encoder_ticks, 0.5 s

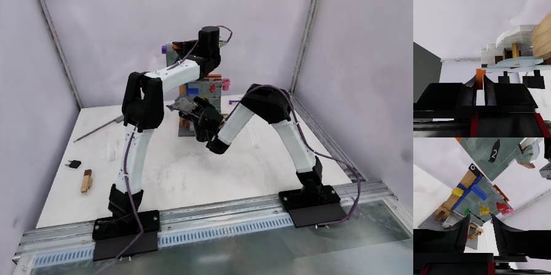R joints 56 125 61 83 51 -61, 399 10 184, 98 5 20, -11 -71 70, 54. L joints -44 118 113 5 -66 93, 482 80 398, 92 38 0, -2 4 -100, 12. Camera -472 137 727, 76 -14 -63, -17 -98 0
2686,3466,2737,2994,2633,1359,54,1549,3388,3331,2106,1297,3101,12

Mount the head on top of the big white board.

2686,3466,2737,2994,2633,1359,54,1536,3391,3333,2114,1285,3083,0
